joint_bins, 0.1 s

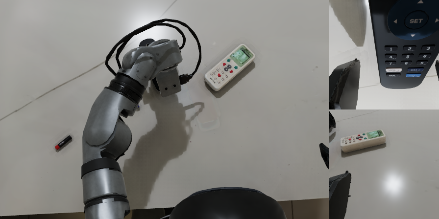R joints 15 -15 -70 -39 24 48 79, 171 -277 136, 88 39 -26, 38 -92 -7, 80. L joints -81 24 -55 47 58 -37 -67, 406 78 24, 39 12 -91, -31 95 0, 63. Camera 107 67 733, 22 -1 -97, -4 -100 0

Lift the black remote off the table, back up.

128 128 128 128 128 128 128 255 128 128 128 129 128 128 129 202
